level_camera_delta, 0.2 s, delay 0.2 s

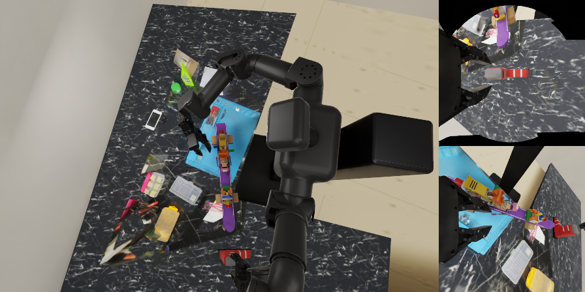R -81 1137 186, 36 81 -46, -91 20 -37, 40. L 64 1089 -352, -25 97 -1, 1 -1 -100, 65. Camera 1259, 0 98 19, 100 0 0

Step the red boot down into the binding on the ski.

R500500500500500500501 L492535503499500500501
